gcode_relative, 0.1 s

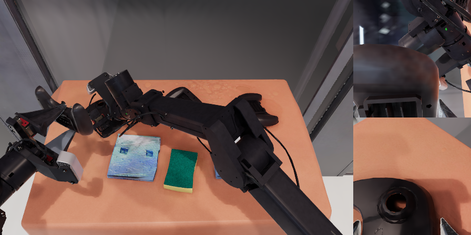R 488 197 16, 51 56 -65, 73 -68 0, 69. L 299 219 210, 86 -50 0, 0 0 -100, 69. Camera -38 -1 649, 62 0 -79, 0 -100 0

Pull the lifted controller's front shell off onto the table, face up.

T1 G91 G1 X-0.5 Y0.4 Z-0.2 A0.1 B0.1 C-0.2 S33.0
T2 G91 G1 X0.0 Y0.0 Z0.0 A0.0 B0.0 C0.0 S27.8
